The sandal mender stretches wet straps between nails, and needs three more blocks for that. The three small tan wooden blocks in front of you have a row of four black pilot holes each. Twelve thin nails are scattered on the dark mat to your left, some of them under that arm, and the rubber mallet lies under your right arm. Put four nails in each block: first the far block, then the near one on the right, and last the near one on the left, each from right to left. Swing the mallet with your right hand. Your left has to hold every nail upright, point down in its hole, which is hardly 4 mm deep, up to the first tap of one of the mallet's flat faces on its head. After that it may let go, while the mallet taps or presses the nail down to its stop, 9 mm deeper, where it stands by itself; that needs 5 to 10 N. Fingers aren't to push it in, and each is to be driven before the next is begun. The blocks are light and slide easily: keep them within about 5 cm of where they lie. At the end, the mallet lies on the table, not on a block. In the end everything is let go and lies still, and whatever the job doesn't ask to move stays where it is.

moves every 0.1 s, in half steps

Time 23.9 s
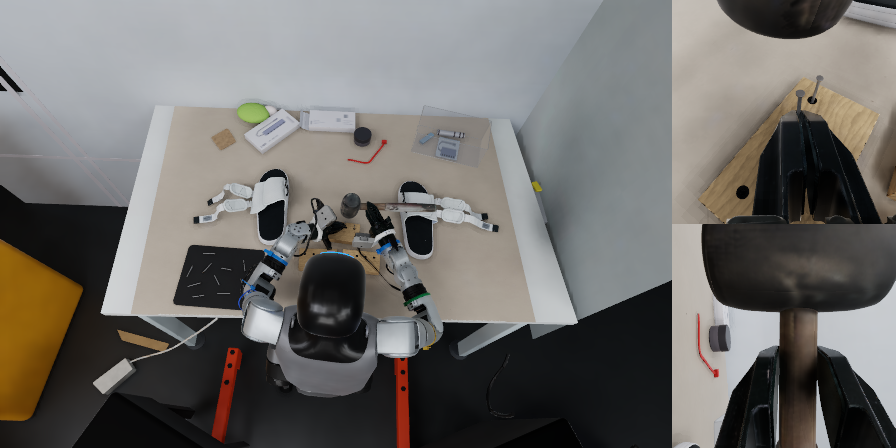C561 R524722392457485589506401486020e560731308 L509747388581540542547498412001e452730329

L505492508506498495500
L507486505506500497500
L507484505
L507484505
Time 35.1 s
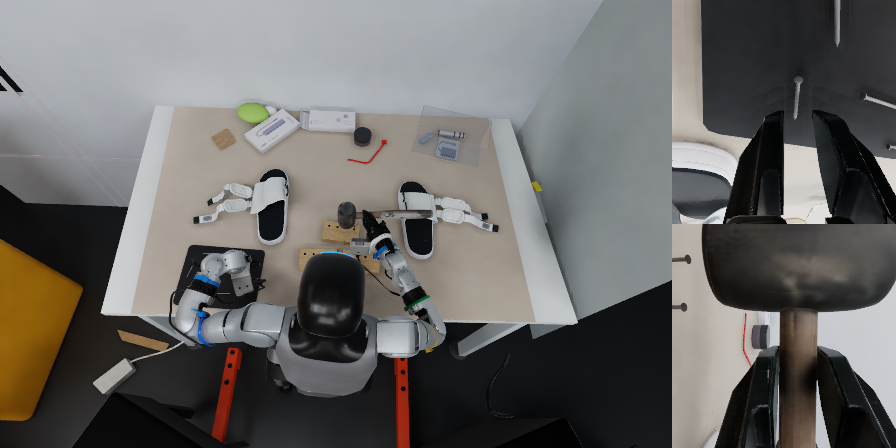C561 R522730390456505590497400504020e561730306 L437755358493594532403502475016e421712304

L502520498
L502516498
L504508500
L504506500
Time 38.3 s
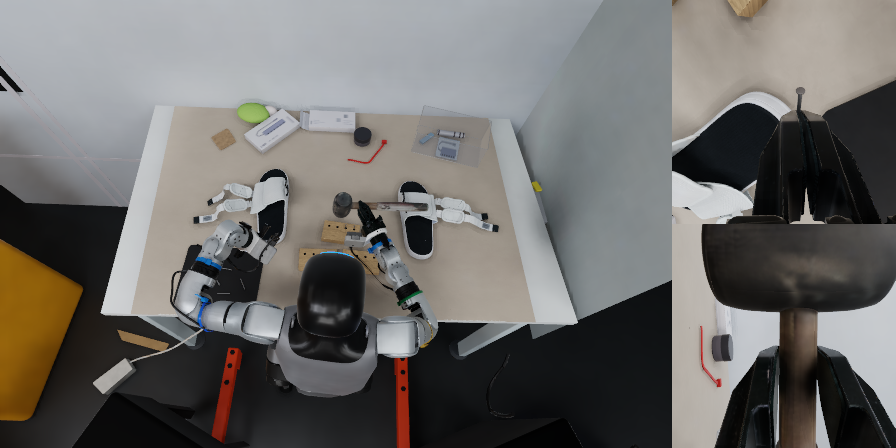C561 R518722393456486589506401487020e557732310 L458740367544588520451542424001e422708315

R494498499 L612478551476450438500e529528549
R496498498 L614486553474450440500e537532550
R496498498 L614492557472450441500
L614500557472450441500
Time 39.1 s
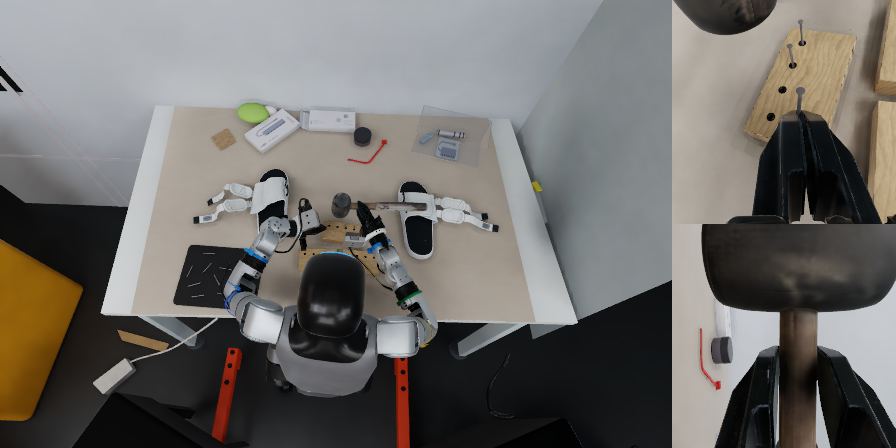C561 R517722393456486589506401487020e557732310 L496743384581550532527516405001e442726328

L557506544477460456500
L534498537485470469500
L523494526490478477500
L508498519497488488500
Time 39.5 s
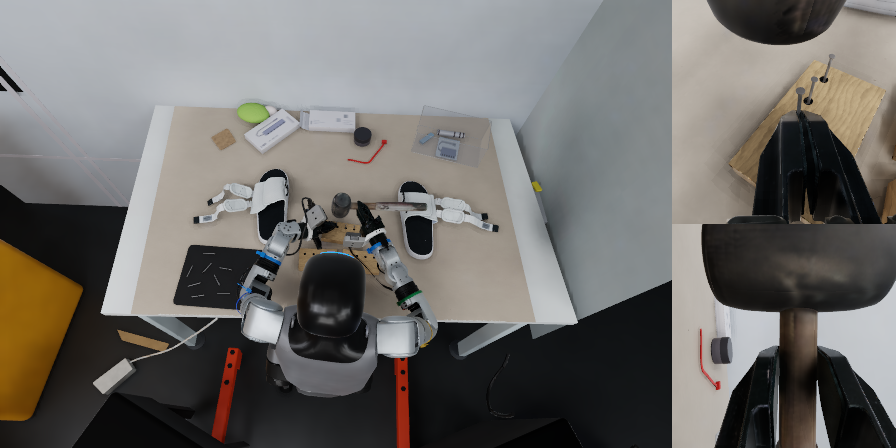C561 R517722393456486588506401487020e557732310 L503747388582540540545498411001e450730327

L505500512501494494500
L501494510
L505486508506500499500
L503486508
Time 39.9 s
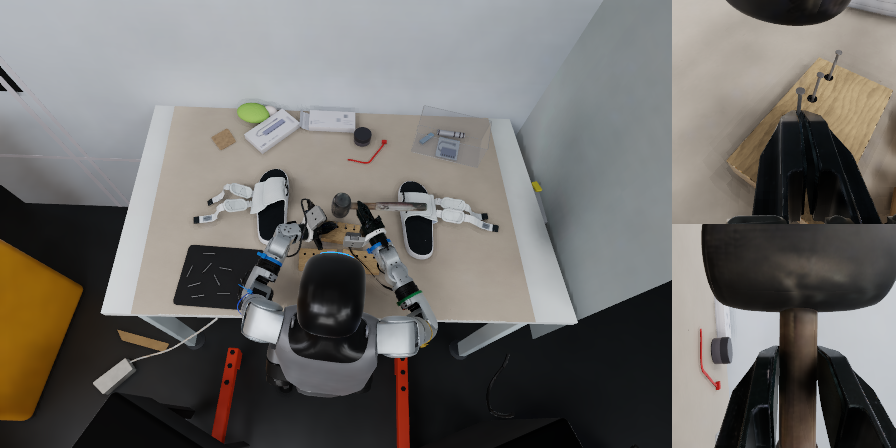C561 R517722393456485588506401487020e557732310 L503748388582538541546497411001e451731327

L503486508
L503486508
L503486508
L503486506
L502490504
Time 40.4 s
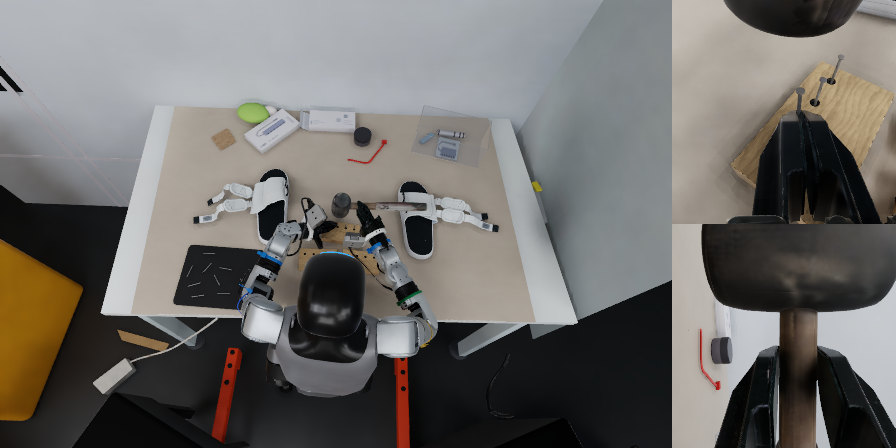C561 R517722393456485588506401487020e557732310 L503747389582538542546498411001e451731327

L502492502
L502496502
hold
hold
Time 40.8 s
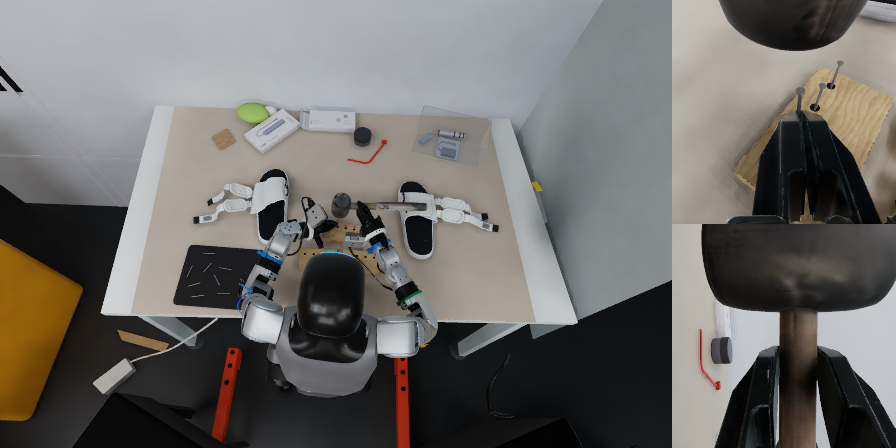C561 R517722393456485588506401487020e557732310 L503747389582538542546498411001e451731328

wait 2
R500504500498500500490 L500502500
R500506502496502498490 L498504502
R500508502 L500508502
R498510500494500497490 L500508500
R498510500494500497490 L500508500
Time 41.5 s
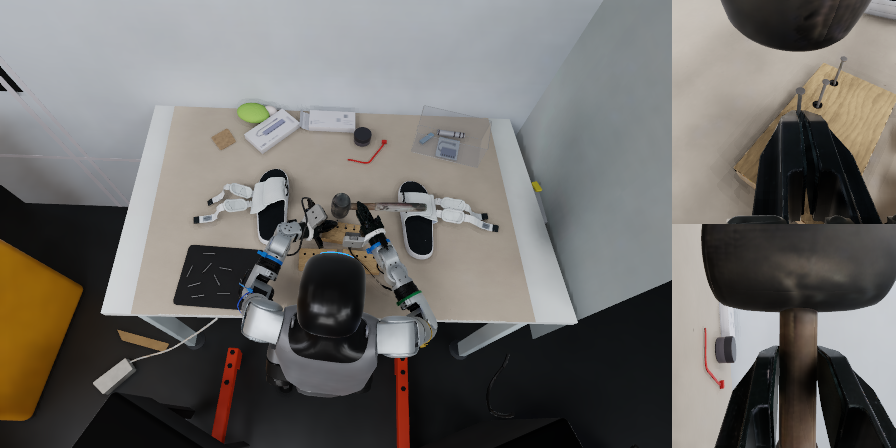C561 R517723393456488589505401489020e557732310 L503747389582538542546499411001e451731328

R500512500494500497490 L500508500
R502508502 L500512498
R502504502 L502510498
R502504502 L502508498
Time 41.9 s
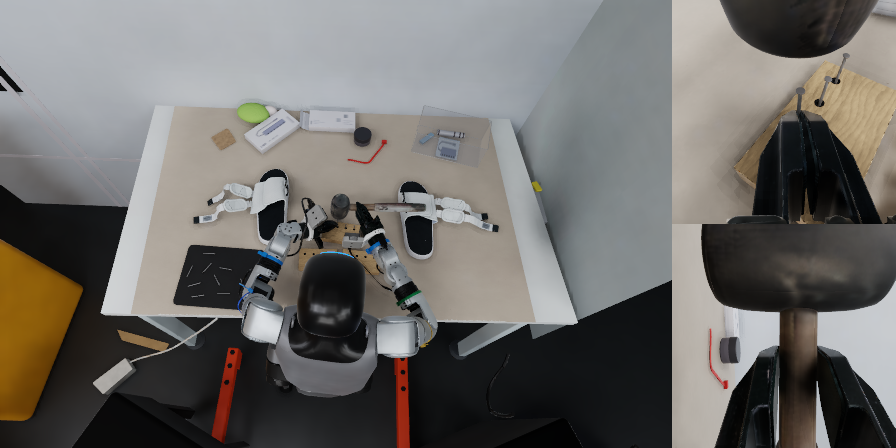C561 R517724393455489589504401490020e557732310 L503748390582537542546499411001e451731328

R502504502 L500506498
R502504502 L500504498
R502504502 L500504498
R504504502 L500504498
R502504500 L500504498
L498504498
L498504498
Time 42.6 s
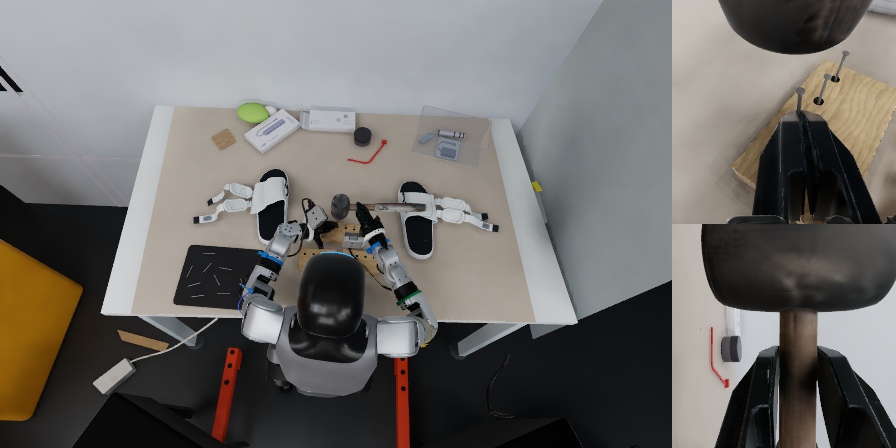C561 R517724393456490589504400491020e557732310 L503749389583538542546499411001e451731327

hold
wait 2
R500510500494500497490
R500520500487500495490
R500530500481500492490
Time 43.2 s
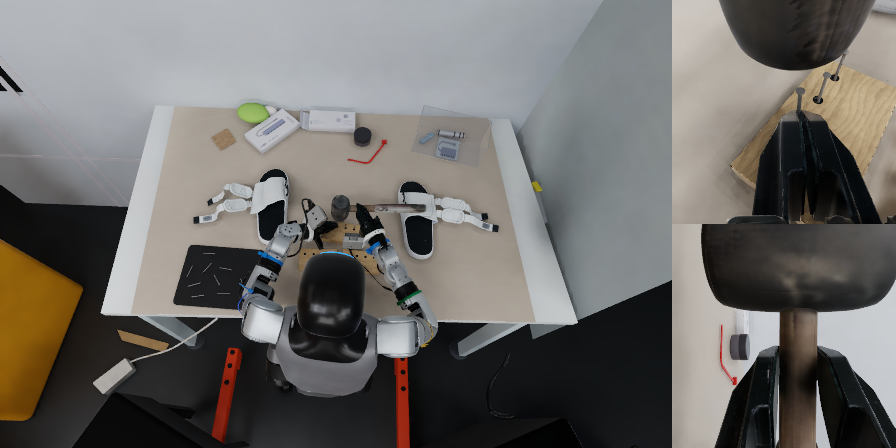C561 R517727393456496590501400496020e557732310 L503749389583538542546499411001e451731327

R498534500479500492490
R500540498477500490490
R500540498477498488490
R500524498485498493490
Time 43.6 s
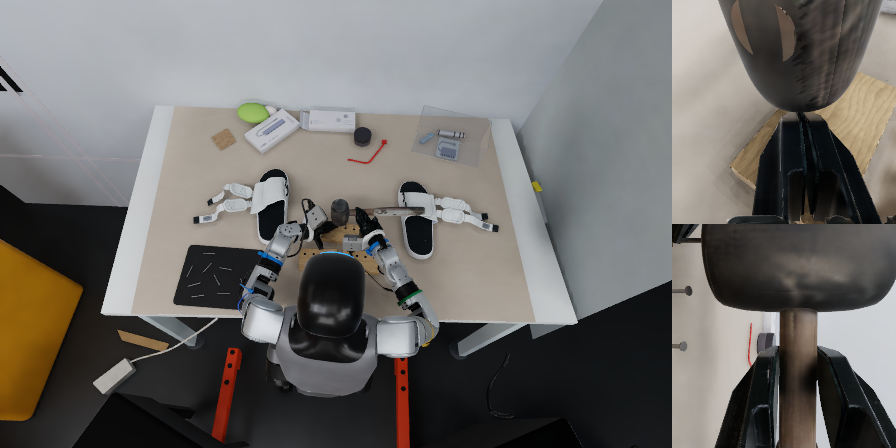C561 R517732393456508589496400507020e558731310 L503749389583538542546498411001e451731327

R500518498489500495490
R502518498492500497490
R502516498494500497490
R502516498494500497490
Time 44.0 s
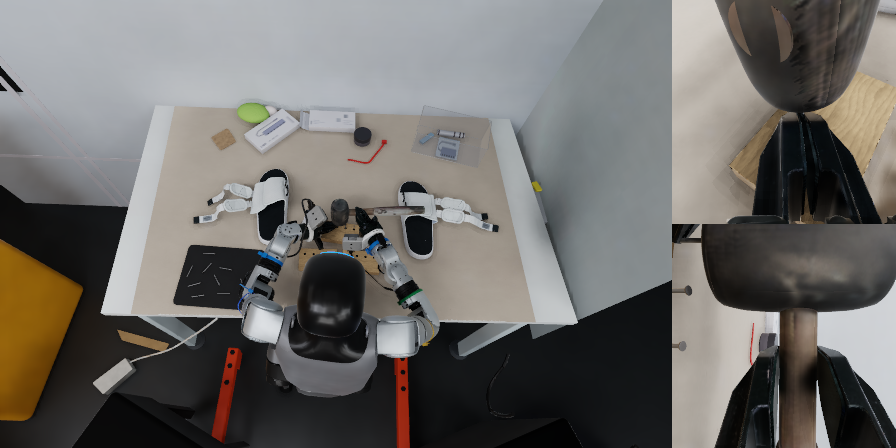C561 R517732393456509589496400508020e558731311 L503749389583538542546498411001e451731327

R502516498494502497490
R502516498494500497490
R500514498
R502512498
R504512498
R502510498
R502510498
R502510500
R502508500
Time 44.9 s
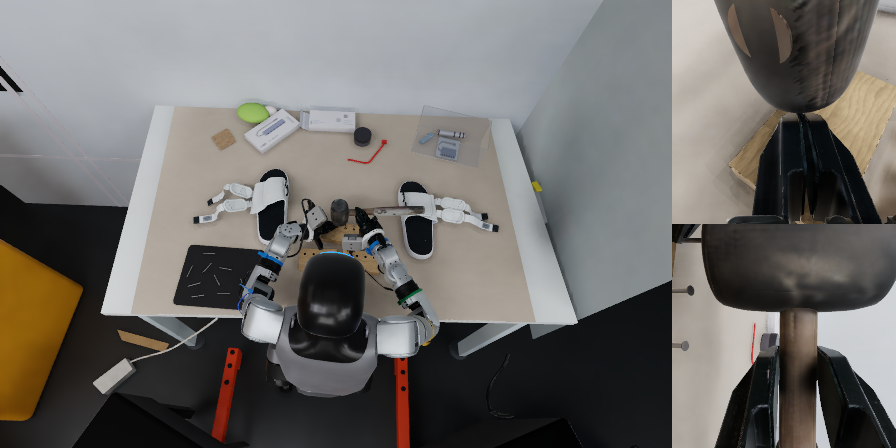C561 R517732393456510589495400508020e558731311 L503749389582538542546498411001e451731327

R502508498
R502504500 L502496502
R502504500 L500494502
R502504500 L500494502
L502496502
L500496502
L500496502
L500496502502500498516
L500496502502500500516
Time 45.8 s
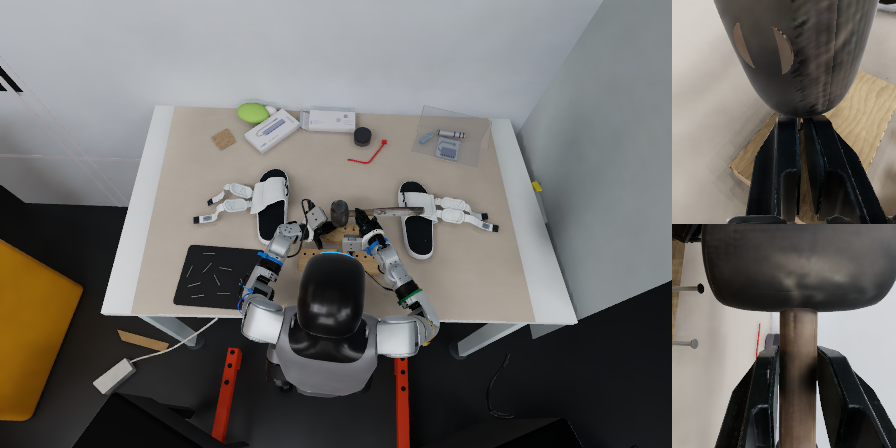C561 R517734393456512589495401510020e558731311 L503749389582538542546499411009e451731327

L500498502500500500512
R498492500 L504502498
R498492500 L504502496
R498494500 L504502498
R498494500 L504502498
R498496500 L489496489508510503500
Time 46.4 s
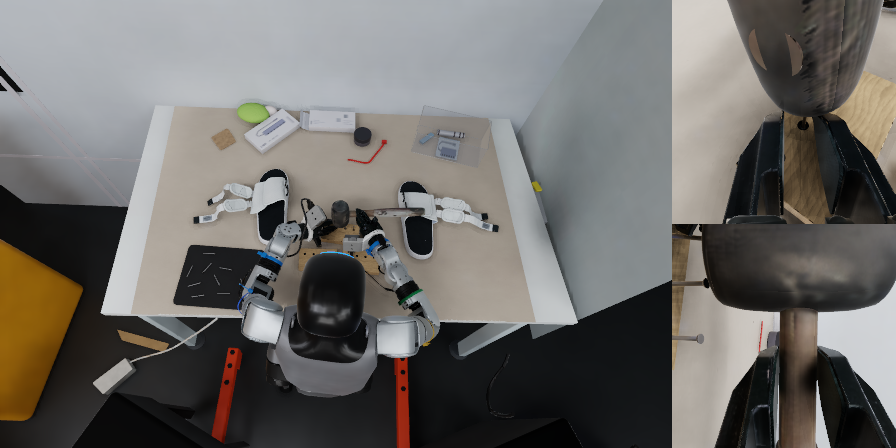C561 R517734393456512589494401511020e558731310 L502749390582538542546500411016e450731327

R498500498500500500490 L474492481517518508500
R498512498494500497490 L436480460535532523500
R500522496487500495490 L408476443546542533500
R499530494483500492490 L386466427553546545500
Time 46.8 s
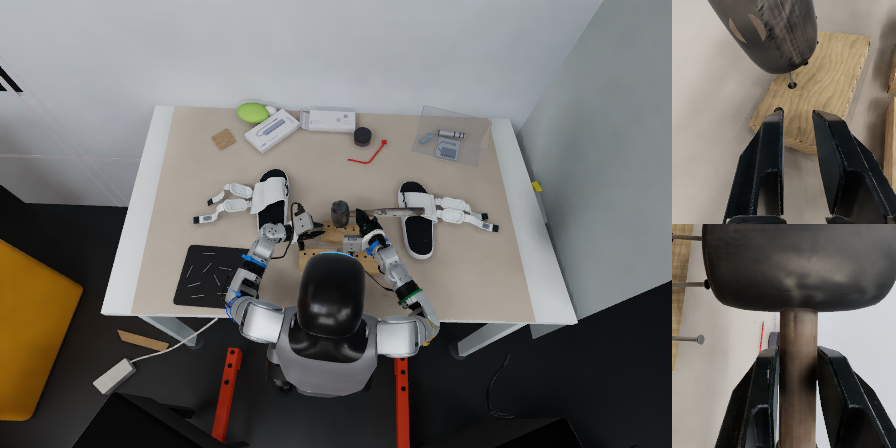C561 R517734393456513589494401512020e558731311 L491745383584542534526523406016e440727323

R501538492479500490490 L383458422553546547500
R503534494481500492490 L377462418550540553500
R503534494483500494490 L375466418548538557500
R503534492485500495490 L375476418545534564500
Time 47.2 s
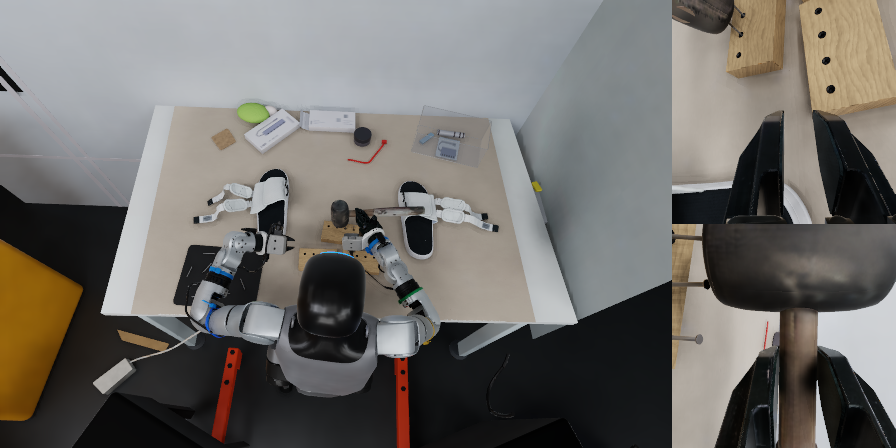C561 R517734394456517588492401515020e558730311 L470740367575560526489550414016e425717310

R503532492487500495490 L378480424541532568500
R501516494498500500490 L384492432538528573500
R502500498506500503490 L387500439536526577500
R500480500517500508490 L396512448530526579500
